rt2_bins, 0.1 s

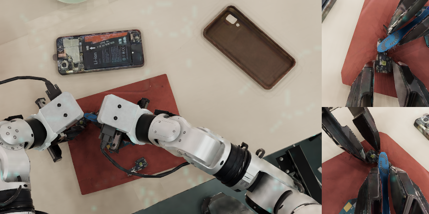R 334 67 22, 55 65 -52, 76 -65 -1, 11. L 345 106 13, 10 -64 -76, -99 -16 0, 19. Camera 86 49 933, 24 -10 -97, -37 -93 0

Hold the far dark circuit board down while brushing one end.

0 127 127 128 128 128 128 255 128 128 128 128 128 128 234
